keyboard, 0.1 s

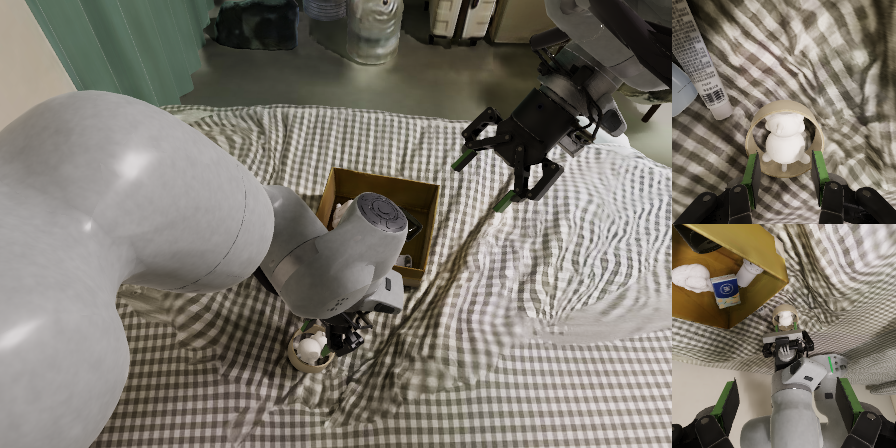R 214 549 427, -55 76 -34, 52 0 -85, 88. L -31 778 277, -25 96 -12, 63 7 -77, 49. Camera 834, 0 83 55, 100 0 0

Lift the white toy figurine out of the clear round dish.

L> x1
